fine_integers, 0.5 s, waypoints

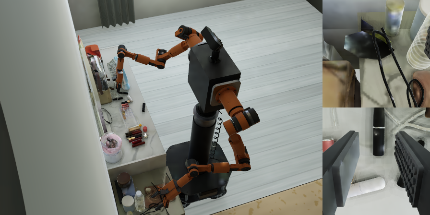R 484 -534 121, 18 0 -98, -4 -100 0, 29. L 464 402 64, 73 3 -68, 1 -100 -3, 72. Base. Camera 652 1168 1839, -19 -63 -76, -96 29 0
48370,-53392,12128,31273,-590,2808,2912,46358,40163,6368,-28508,20,-12360,7204,0,0,0

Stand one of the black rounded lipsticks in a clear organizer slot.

49045,-53426,5241,31224,-791,3218,3094,46411,40124,6402,-28525,22,-12372,7204,0,0,-44
